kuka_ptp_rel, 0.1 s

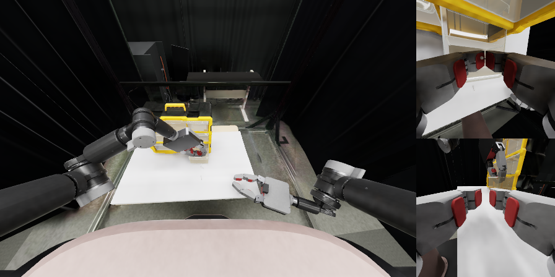R joints -49 86 28 47 -16 -124 27, 323 -145 56, 36 93 -4, 93 -36 0, 24. L joints -136 -96 152 -87 -37 82 -76, 480 27 78, 22 -44 -87, 0 -89 45, 9. Torso joints 26. Base. Camera 78 -1 681, 66 -1 -75, -1 -100 0

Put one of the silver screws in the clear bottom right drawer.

R: GRIP(24.3)
L: PTP_REL {A1 0.00, A2 -0.83, A3 -0.07, A4 0.79, A5 0.42, A6 0.43, A7 0.07}
L: GRIP(9.0)
